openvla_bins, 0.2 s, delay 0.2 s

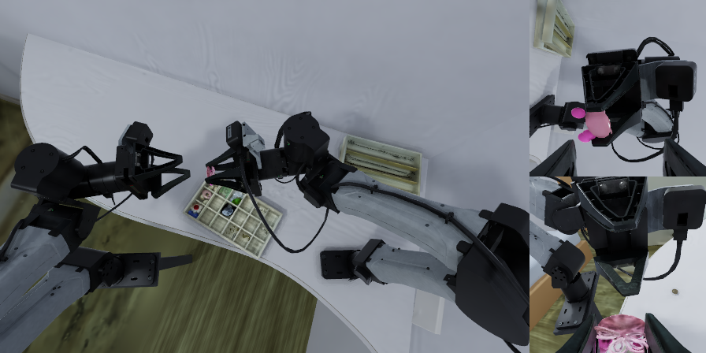R -100 -7 465, -99 15 3, -11 -85 52, 30. L -161 -17 450, 98 -16 13, 5 -44 -90, 54. Camera 668, 7 -29 -95

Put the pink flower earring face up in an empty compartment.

130 135 140 113 155 128 71 117 111 125 141 107 115 141
